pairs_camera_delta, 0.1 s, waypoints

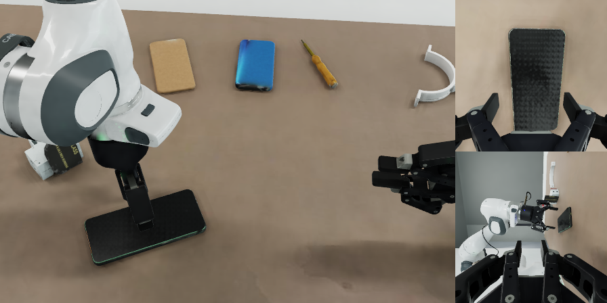R 205 27 704, -99 -11 8, -1 61 79, 32. L -132 84 802, 9 74 67, 34 61 -72, 87. Camera 717, 1 -62 -79

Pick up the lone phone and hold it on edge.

R: position x=+0 y=+0 z=-1 rotation rx=-0.2 ry=+0.8 rz=-0.5 grip=-1 | L: position x=+3 y=+16 z=+18 rotation rx=+0.9 ry=-1.8 rz=+1.6
